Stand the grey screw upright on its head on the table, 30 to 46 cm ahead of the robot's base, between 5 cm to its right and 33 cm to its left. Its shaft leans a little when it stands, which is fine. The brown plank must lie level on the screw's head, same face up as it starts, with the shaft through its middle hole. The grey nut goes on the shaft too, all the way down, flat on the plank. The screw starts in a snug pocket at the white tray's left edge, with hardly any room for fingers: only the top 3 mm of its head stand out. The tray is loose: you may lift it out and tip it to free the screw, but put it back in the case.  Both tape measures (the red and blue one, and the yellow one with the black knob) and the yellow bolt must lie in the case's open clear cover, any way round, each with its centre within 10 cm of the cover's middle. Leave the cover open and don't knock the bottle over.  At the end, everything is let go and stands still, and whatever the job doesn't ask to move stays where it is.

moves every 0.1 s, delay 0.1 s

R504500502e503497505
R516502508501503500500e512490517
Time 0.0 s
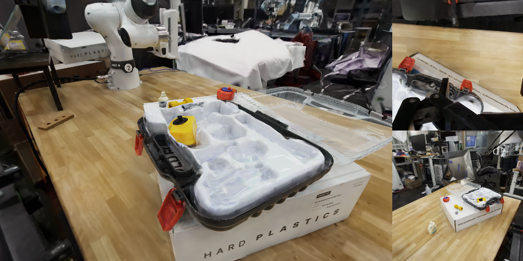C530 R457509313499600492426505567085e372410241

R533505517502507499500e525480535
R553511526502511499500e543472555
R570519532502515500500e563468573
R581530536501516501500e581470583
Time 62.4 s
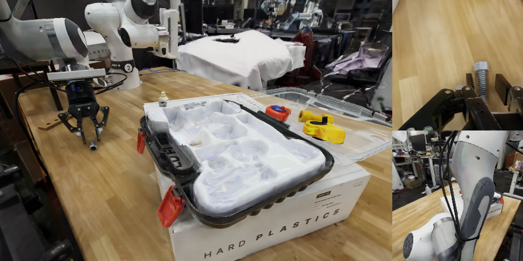C530 R425580370530576442412498452030e415435334

R501508497503502498500
R501507498503502498500
R501505498503502498500
R501504499503502498500
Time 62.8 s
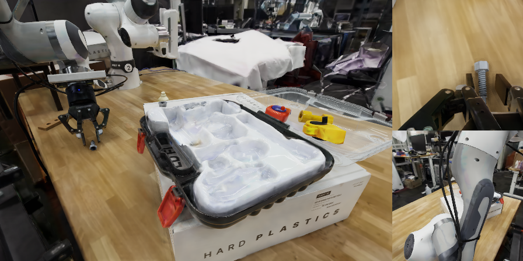C530 R425581370530576442412498452030e415436335

R501503499503501498500
R502503499503501498500
R501503498
R500501497
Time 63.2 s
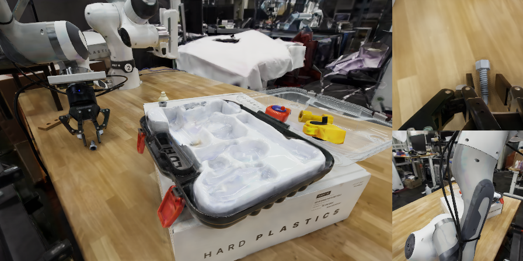C530 R425581370530576443412499453030e415436335

R500501497
R500501497
R500501497
R500501498
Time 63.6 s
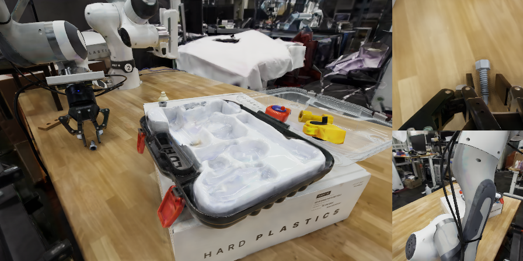C530 R425581370531577444412501453030e414435334

R500501498
hold
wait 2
R500500500
R500500500499500501470
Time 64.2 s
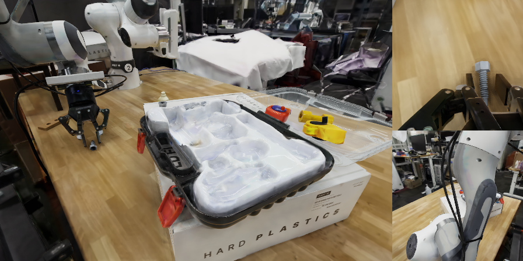C530 R425581369531577444412501453030e414435334

R500500500499500501470
R500500500499500501473
R500499501500501501482
R500499502500501501491
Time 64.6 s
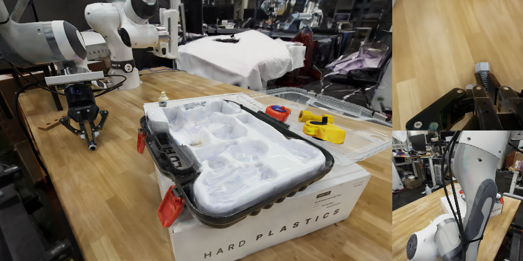C530 R425581369531577444412501453009e414435334

R499498502500501501492
R499487502500501501492
R499475502500501501492
R499469502
R499463501
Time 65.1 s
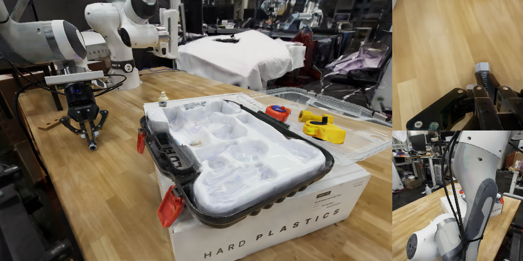C530 R425580369531577444412502453008e414434334

R498467500
R497474499
R496481498498500502492
R495486498497500503492
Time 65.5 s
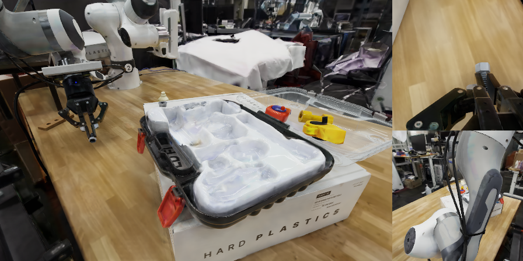C530 R426575370532577445412504453008e413431331

R495487498497500503492
R496489500498500503492
R498491502
R500495502
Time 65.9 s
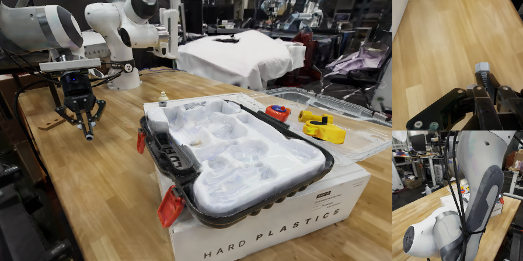C530 R425573369531577444412501453008e413429330

R500498502
hold
R500502501
R500502501
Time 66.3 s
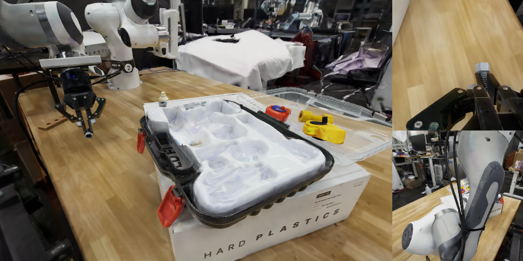C530 R425571369530577443412500453008e413429329

R500502501
R500502501
R500502501
R500502501
R500502501
R500502501
R500502501504510492492
R500502501508521484492
R500502501514536473492
R500502501518546464492
R500502502520553459492
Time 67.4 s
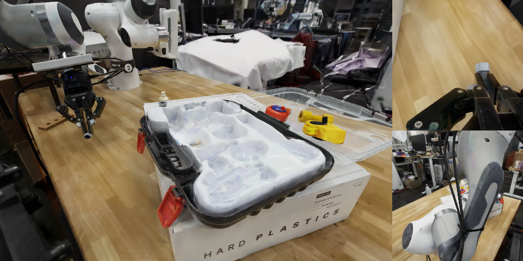C530 R425571369529576442405518475008e412429329

R499501503522555457492
R500501504523556456492
R501500504524557455492
R501499503524557455492
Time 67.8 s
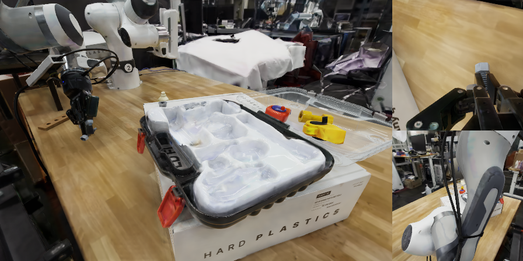C530 R425572368529576441423555533008e407429331

R501498503524557455492
R501498503524557455492
R501497502524557455492
R501497502524557455492
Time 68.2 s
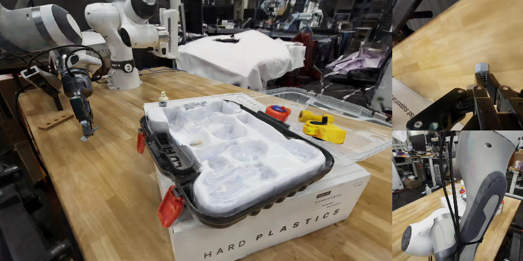C530 R425572369529575441485564575008e402429331

R501497501524557455492
R501498501524557455492
R501499500524557455492
R502500500521549462492
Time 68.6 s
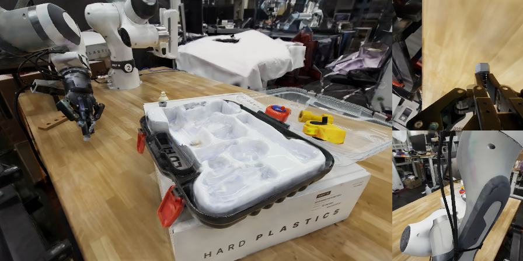C530 R424571369529575441556536574008e397429331

R502501499518540468492
R502505498509525477492
R502508498501514484492e476516510
R502508498499507490492e475516510
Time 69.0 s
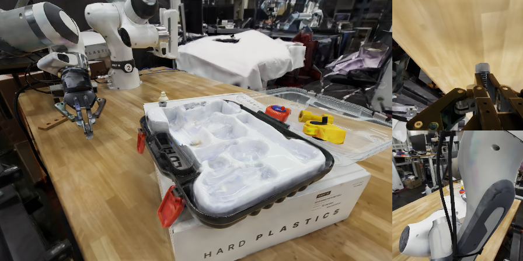C530 R424571369530575441586506551008e392430331

R503509500495504492492
R503509502493502492492
R504507503494502493492
R505507504495501494492e479523512
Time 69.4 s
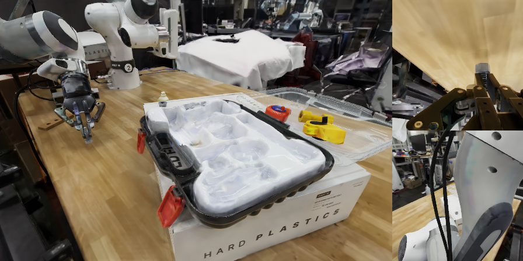C530 R424574368532570436588503548008e387434334

R505505504496501494492e477522510
R504502504497500495492
R503501504498500497492
R503499504
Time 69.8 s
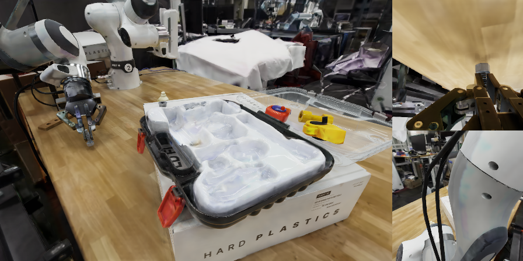C530 R424576368535566433589500546008e383440337

R505498503
R505497503
R503498502
hold
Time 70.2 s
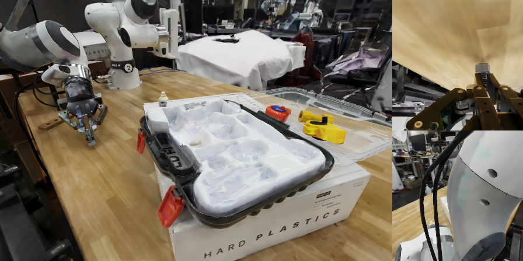C530 R425575369535565433589500546008e382441337

hold
hold
hold
hold
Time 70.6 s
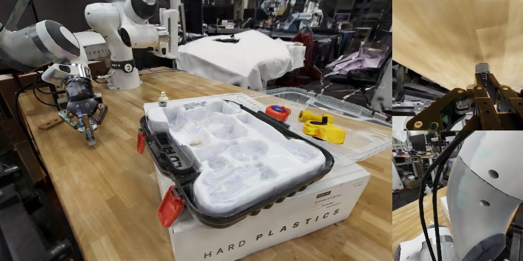C530 R425575369535565433589500546008e381441337

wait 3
R500501500
R500503500
R500504500
R500506500e489507501
R500507500e486509501
R501508501
R501507502
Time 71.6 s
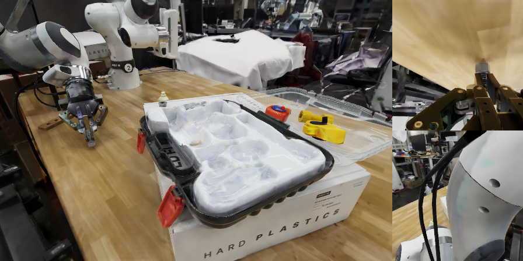C530 R425576368534565432589501545008e379442338

R501506502
R502504502
R502503502
R502502502
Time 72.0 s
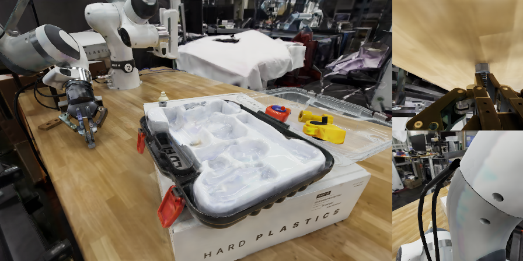C530 R425577368535564432589500546008e377444338

R501502501
hold
hold
hold
R499501500500499500528
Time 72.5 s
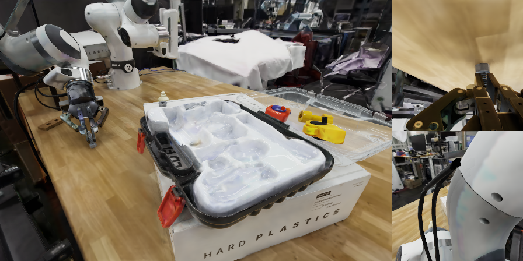C530 R425577369535565432589500546008e377444338

R499501500500499500528
R500501499500499500527
R500500498500500500519
R498486502500500500510e489497495
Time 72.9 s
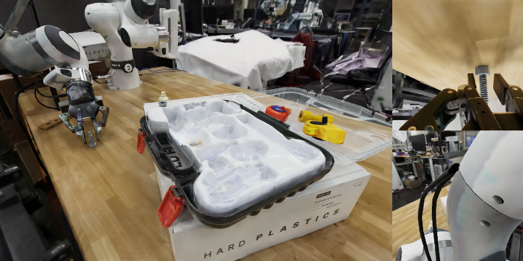C530 R425578369536565433588500547030e377444338

R495474507e488491491
R488465513499496502500
R480462516498493504500
R477467516498487508500
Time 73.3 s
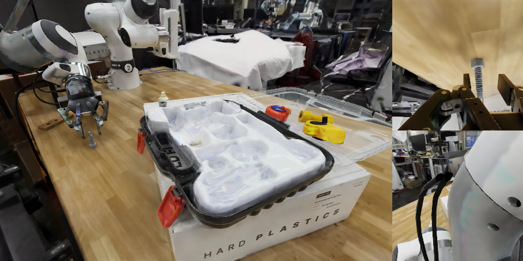C530 R425575371537566434588499548037e374443337

R481473514498482510500
R485478511498479511500
R486484508498477511500
R485489507498476512505
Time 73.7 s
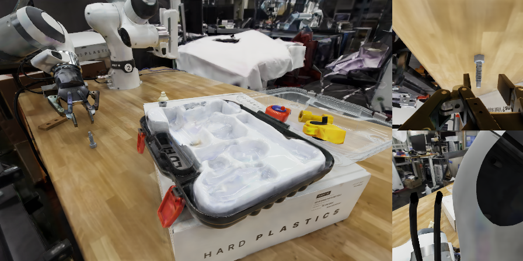C530 R418568378542569441577508564037e372439333

R484491506498475512505
R483491507499475512506
R483491507499475513500
R482491507499475513500
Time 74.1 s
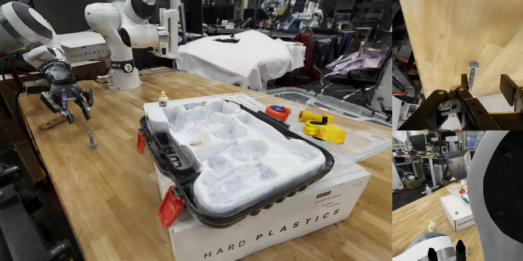C530 R413568382547573451557518580042e371435329

R482490507499475513500
R482490507499475513500
R482491507499475513500
R482491507499475512500
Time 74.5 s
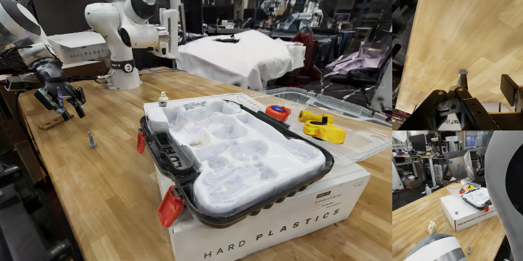C530 R407568386548579462532525592043e372430326

R482491508499475512500
R482491508499475513506
R482491508499475513506
R483491508499475513506
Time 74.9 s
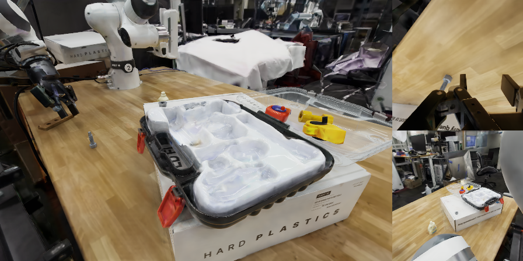C530 R401568390547584473504528596047e373427323

R484491508499475513500
R484491508499475513500
R484491508499475513500
R483491508499475512500
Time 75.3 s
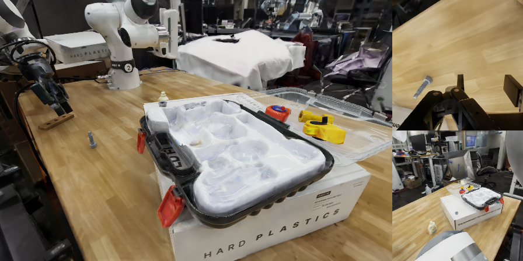C530 R396568394540590483476528593051e376424321

R483491508499475512500
R483492508499475512505
R483492508499475512505
R483492508499476513505
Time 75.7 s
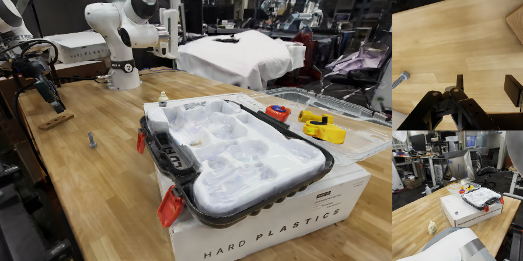C530 R390568398532594492450525583054e380422321

R482492508499476513500
R481492508499476513500
R480492508499476513500
R480492508499476513500
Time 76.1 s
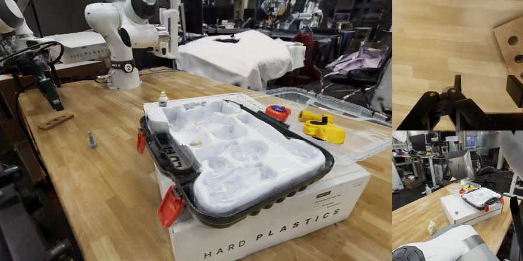C530 R385568402522598497428518567056e384421321

R482492507499478512500
R487492505499483510500
R489492505500486508505
R489492505500488507505
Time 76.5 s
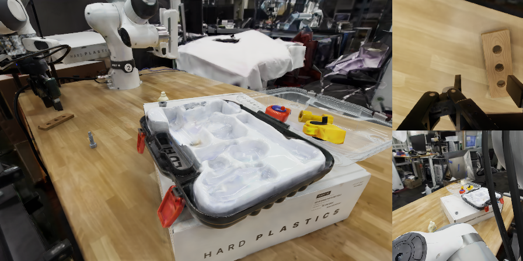C530 R380568404511599500414510550057e388421322

R489492505500488507500
R490492505500491506500
R491492506500491505500
R491493507500491505500
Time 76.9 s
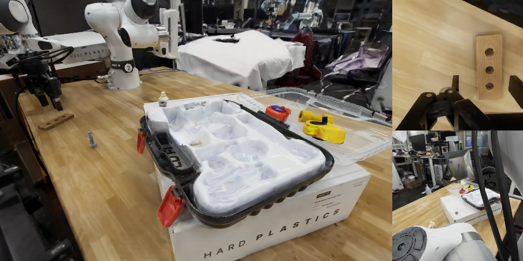C530 R377567405505600500408505539061e390421323

R493493506500493504500
R494494505500495504500
R495495505499497503500
R496495505500498502500
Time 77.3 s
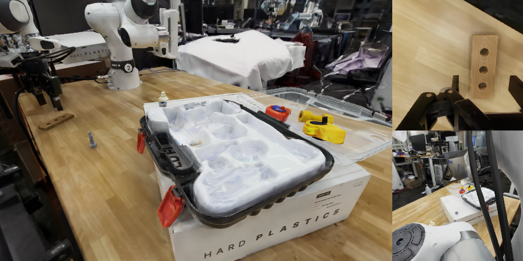C530 R376567406502600500405502532061e392421323

R497496504
R497496503
R497496503
R497496503
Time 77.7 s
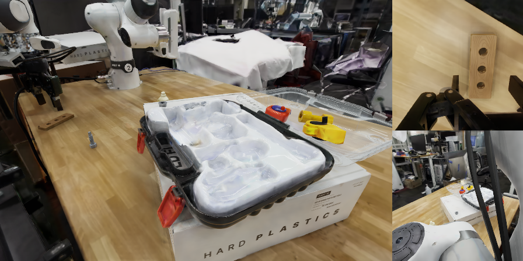C530 R375566406501600501405501531061e392421323

R499497503
R500498502
hold
hold
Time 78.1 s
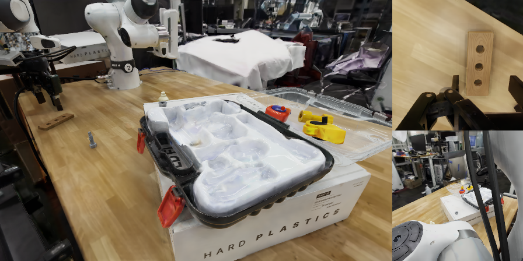C530 R375566407500600501405500531061e393421323

hold
hold
hold
hold
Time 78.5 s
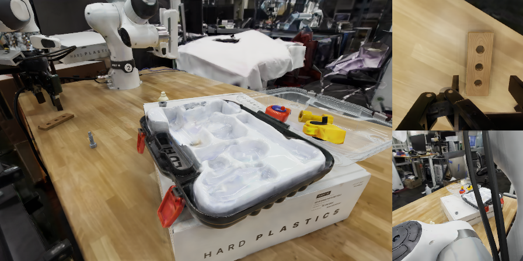C530 R375566407500600501405500531061e393421323

hold
R499511503
R498523505
R498522506
R497527508
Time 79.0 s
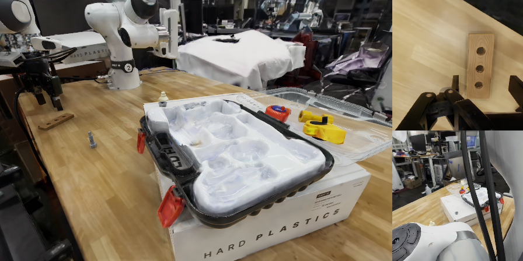C530 R375568406500600499405501531061e393422324

R497527510501501500500
R497526510
R498520509
R499517508
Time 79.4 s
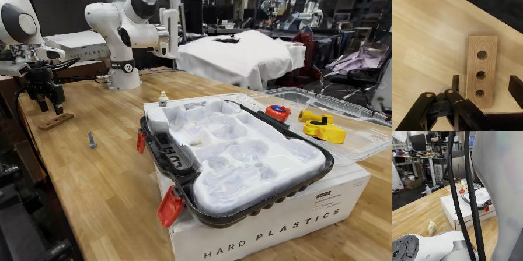C530 R374575407500600498405501531061e392427329

R499515507
R500513506503501500500
R500513505503500499500
R500511505503500499500
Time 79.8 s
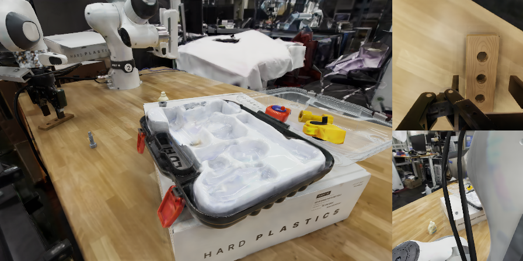C530 R374578408499600497405500531061e392429331

R501511503
R501511502
R502510502
R502508502
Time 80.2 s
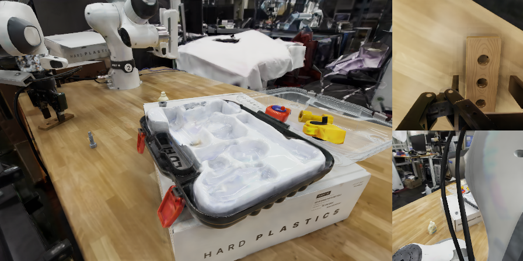C530 R374581407499600498405500531061e392431332

R502505503503500499500
R502503503503500499500
R502502503503500499500
R502502503
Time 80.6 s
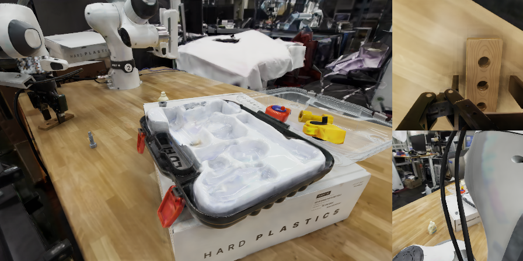C530 R374582407499600498405500531061e392431333

R502503502
R502502500
R501501499
R500500498
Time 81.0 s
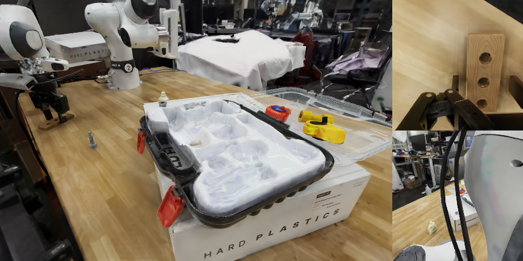C530 R374583408499600500405499531061e392432333

R500499498
R500499498
R500499499
R501498499
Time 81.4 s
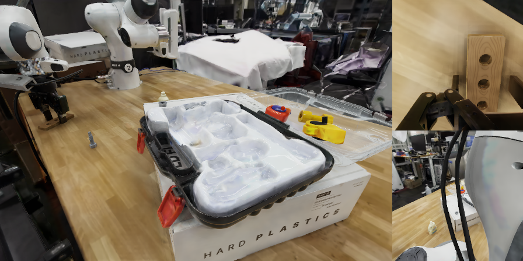C530 R374583408500600500405500531061e392432333

R500498499
R500498499
R500498499
R500498499500500500460
R500498499500500500460
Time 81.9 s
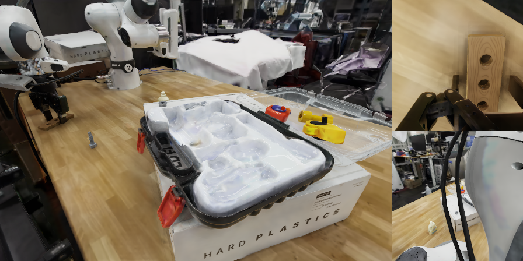C530 R374583408500600500405500532060e392432333

R500498499500500500460
R500498500500500500460
R500499500500500500460
R500500499499500500460
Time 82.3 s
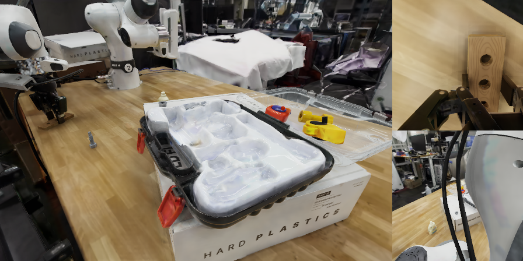C530 R374582408500600500405500532040e392431333

R500488499499500500460
R500476500
R506460493
R513447486
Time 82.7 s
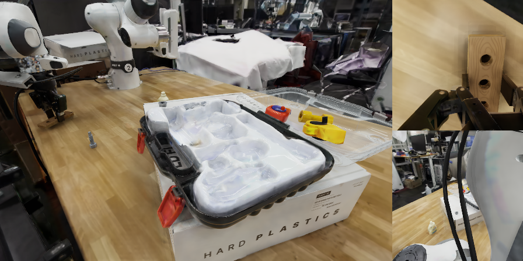C530 R374580409500600501405500532040e392430331

R523455475
R531467466
R533482462
R534492460
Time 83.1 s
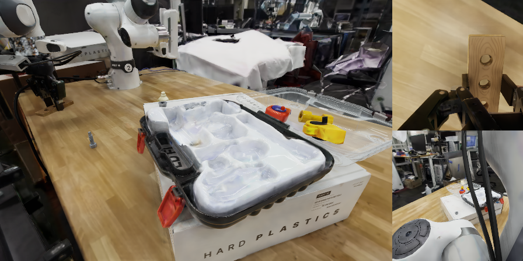C530 R379568406501600502406501533040e394422324

R533497462
R531498466
R531498467501498502490
R532497467501498502490
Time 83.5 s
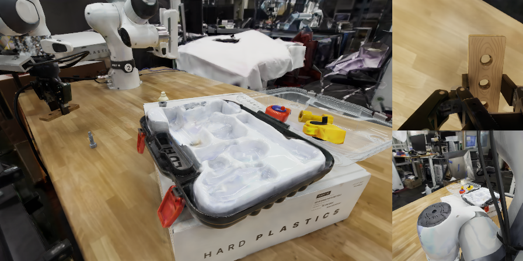C530 R392567393502600499406502534040e399416317

R532496468501498502490
R533495469
R531495472
R528495475
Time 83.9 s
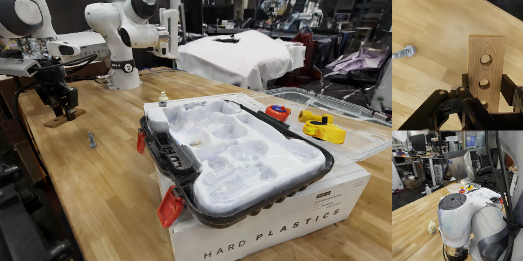C530 R402568383502600499406502533040e402413313

R520496482
R517496486
R514497489
R513497491
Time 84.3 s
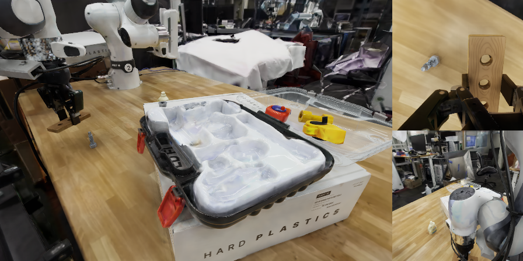C530 R409567377501600499406502533040e404411309

R513498493
R512498495
R509498497
R509498498
